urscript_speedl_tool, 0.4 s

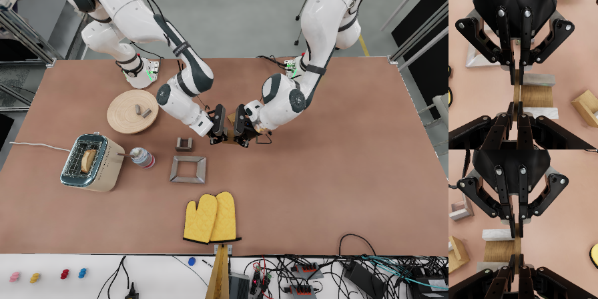R -7 750 338, 55 83 -8, -12 -1 -99, 10. L 48 748 332, -47 88 4, 11 1 99, 10. Camera 931, -1 94 35, 100 1 0

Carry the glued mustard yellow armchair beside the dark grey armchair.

speedl(in_tool([-0.090, 0.019, -0.063, 0.05, 0.00, -0.06]), a=5) # right
rq_move(254) # right
speedl(in_tool([0.095, -0.014, 0.054, 0.05, 0.01, -0.08]), a=5) # left
rq_move(255) # left
